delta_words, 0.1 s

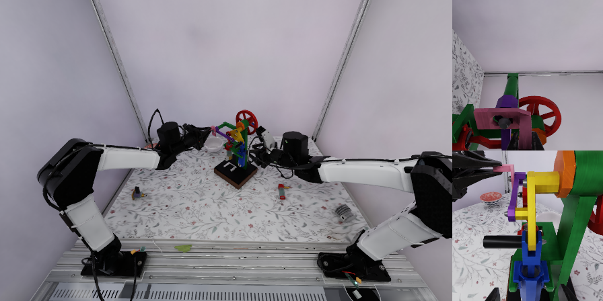R 97 427 521, -71 25 66, 68 -1 73, 46. L -85 384 612, 69 0 73, -1 -100 1, 9. Camera 666, -1 64 77, 100 2 0

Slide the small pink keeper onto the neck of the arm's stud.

R right 0 open 1 L left 1 down 9 near 1 tipnear 1 tipleft 1 close 9
